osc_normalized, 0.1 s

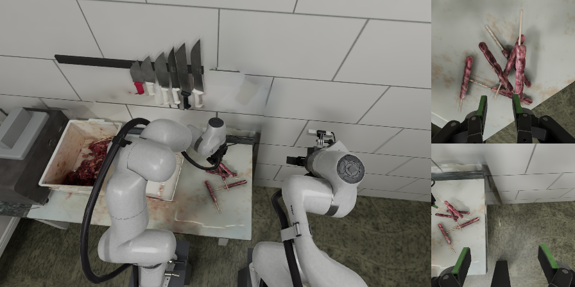R 353 -313 557, 51 0 -86, 0 -100 0, 91. L 504 26 192, -5 -4 -100, 75 -66 -1, 39. Camera -92 -1 1356, 52 4 -85, 10 -100 2

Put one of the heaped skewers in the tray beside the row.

[0.000, 0.000, 0.000, 0.000, 0.000, 0.000, -1.00, 0.022, -0.037, -0.071, 0.000, 0.000, 0.000, 0.14]
